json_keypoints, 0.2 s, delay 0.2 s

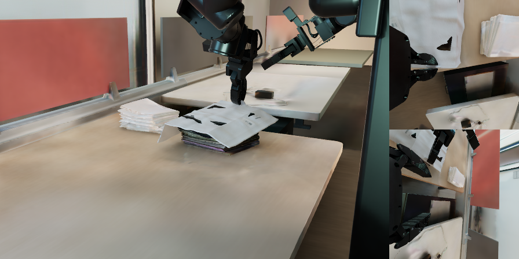R 265 -384 213, 81 10 -58, 12 -99 0, 105. L 290 -206 120, 13 -38 -91, -17 -92 36, 9. Camera -179 1084 406, 42 -86 -27, -90 -44 1
{"right": {"points": [168.0, -395.6, 282.9, 257.0, -321.8, 212.7, 272.3, -446.0, 213.0]}, "left": {"points": [274.1, -160.3, 229.6, 287.7, -219.4, 125.0, 292.7, -192.8, 114.6]}}

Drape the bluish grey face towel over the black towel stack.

{"right": {"points": [167.9, -395.6, 282.8, 256.9, -321.7, 212.6, 272.2, -446.0, 212.9]}, "left": {"points": [274.0, -162.9, 230.0, 288.7, -218.8, 124.3, 292.1, -200.5, 117.0]}}
